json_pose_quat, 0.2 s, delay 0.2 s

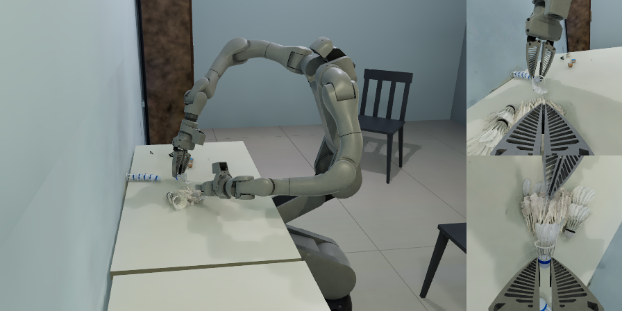R 591 -59 61, 27 29 -92, 68 62 39, 20. L 509 57 50, 47 -81 -34, -88 -43 -20, 1. Camera 543 1784 816, -10 -93 -34, -99 10 0
{"right": {"position": [0.591, -0.059, 0.061], "rotation": [0.068, 0.395, 0.896, 0.190], "gripper": 0.020}, "left": {"position": [0.509, 0.057, 0.050], "rotation": [0.231, 0.662, -0.481, 0.526], "gripper": 0.001}}

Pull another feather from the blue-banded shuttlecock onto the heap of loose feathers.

{"right": {"position": [0.587, -0.067, 0.055], "rotation": [0.083, 0.408, 0.880, 0.229], "gripper": 0.000}, "left": {"position": [0.508, 0.055, 0.041], "rotation": [0.234, 0.662, -0.475, 0.530], "gripper": 0.000}}
